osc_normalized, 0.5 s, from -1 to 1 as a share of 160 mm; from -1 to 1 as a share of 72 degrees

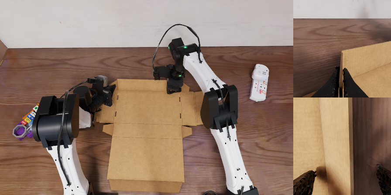R 509 -59 23, 6 24 -97, 100 -5 5, 79. L 485 199 47, 81 -51 -28, -47 -86 21, 3. Camera -13 41 818, 50 1 -87, 0 -100 -1

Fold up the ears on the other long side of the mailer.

[0.001, -0.001, -0.005, 0.000, 0.000, 0.000, -0.71, 0.002, 0.002, 0.002, -0.004, 0.002, 0.000, 0.13]
